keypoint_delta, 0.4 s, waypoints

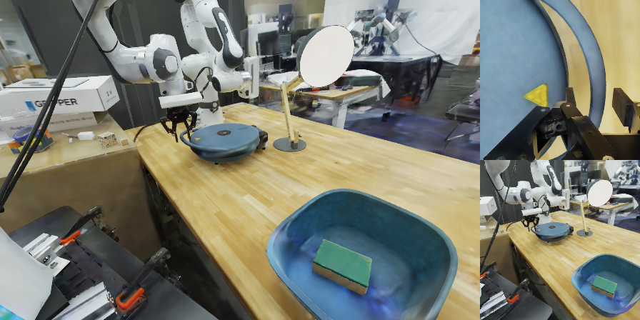R -243 309 767, 0 100 -1, -91 0 -42, 43. Camera 423, -3 48 88, 100 6 0

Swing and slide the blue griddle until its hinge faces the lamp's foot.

R499501498504499502496499498
